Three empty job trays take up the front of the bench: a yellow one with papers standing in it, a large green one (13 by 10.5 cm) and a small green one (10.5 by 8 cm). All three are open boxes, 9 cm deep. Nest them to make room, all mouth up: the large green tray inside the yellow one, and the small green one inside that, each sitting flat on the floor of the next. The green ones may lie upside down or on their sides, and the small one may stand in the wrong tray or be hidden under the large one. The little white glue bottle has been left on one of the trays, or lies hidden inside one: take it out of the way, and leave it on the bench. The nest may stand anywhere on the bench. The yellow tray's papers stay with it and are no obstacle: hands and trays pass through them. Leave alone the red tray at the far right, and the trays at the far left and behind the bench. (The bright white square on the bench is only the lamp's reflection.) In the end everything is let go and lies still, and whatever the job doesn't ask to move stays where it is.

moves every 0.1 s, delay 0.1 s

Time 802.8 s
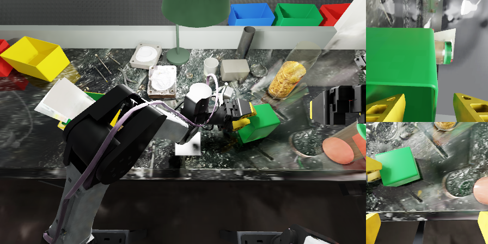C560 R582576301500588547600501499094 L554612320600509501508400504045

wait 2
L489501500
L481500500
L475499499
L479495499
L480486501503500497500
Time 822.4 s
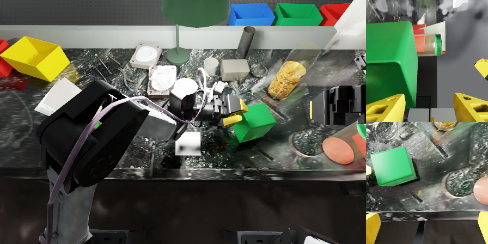C560 R582576301500588547600501499094 L546606319600505498505400497045

L515519504494498504500
L515519503494498503500
L513521503494498504500
L510521504494498504500
L508520504494498504500
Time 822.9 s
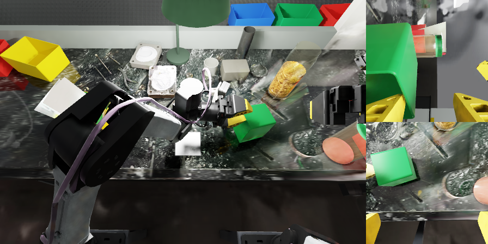C560 R582576301500588547600501499094 L549606319600505497505400498045

L506519505494498503500
L506520504494498503500
L506520504494498503500
L506519504495498503500
L505516502495498503500
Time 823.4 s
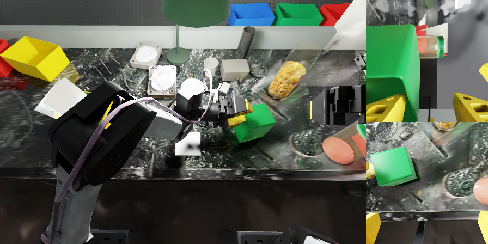C560 R582576301500588547600501499094 L550608320600506498506400499045

L503509501497499502500
L502503501
hold
hold
hold
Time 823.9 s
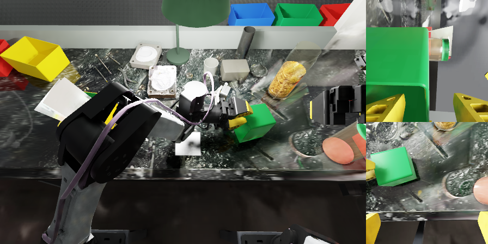C560 R582576301500588547600501499094 L551610320600508499508400502045

hold
hold
hold
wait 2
L499500500500500500460
L499500499500500500460
